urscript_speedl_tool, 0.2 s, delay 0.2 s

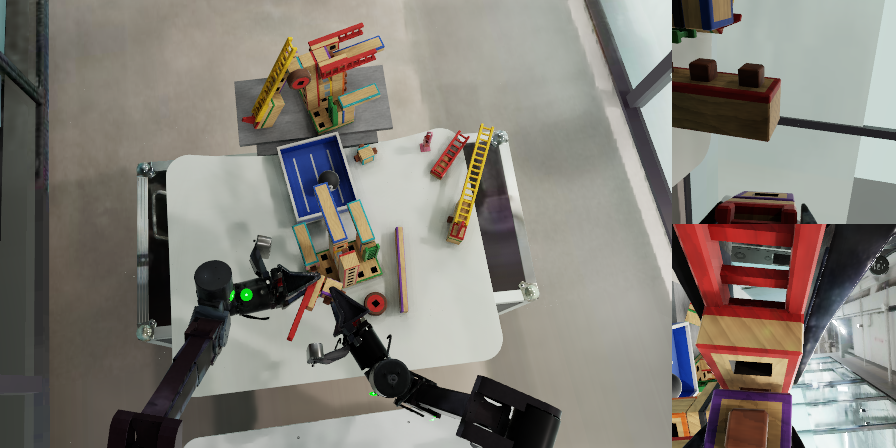R -2 985 161, -52 -1 85, 14 -99 7, 31. L -40 981 186, 94 19 29, 17 -98 10, 31. Camera 1200, 0 96 29, 100 0 0

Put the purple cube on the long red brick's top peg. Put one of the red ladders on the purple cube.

speedl(in_tool([0.003, 0.000, 0.002, 0.02, 0.01, -0.02]), a=5) # right
rq_move(212) # right
speedl(in_tool([0.001, -0.007, -0.001, -0.16, -0.07, -0.12]), a=5) # left
rq_move(212) # left
